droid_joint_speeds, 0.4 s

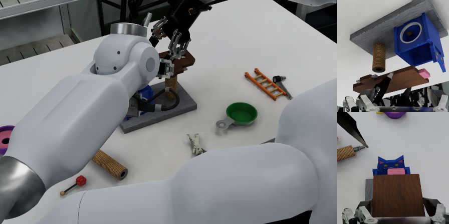R joints 16 59 -45 65 31 -30 -66, 612 0 128, 6 63 -77, 100 -10 0, 72. L joints -6 -35 41 -118 85 -40 30, 548 44 173, 63 -46 -62, 61 79 3, 75. Camera -211 454 807, 64 -39 -66, -52 -85 0

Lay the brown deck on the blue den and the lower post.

[-0.07, 0.06, -0.02, -0.03, -0.01, 0.07, 0.06, 0.65, -0.82, -0.06, 0.63, 0.36, -0.22, -0.19, -0.56, 0.14]
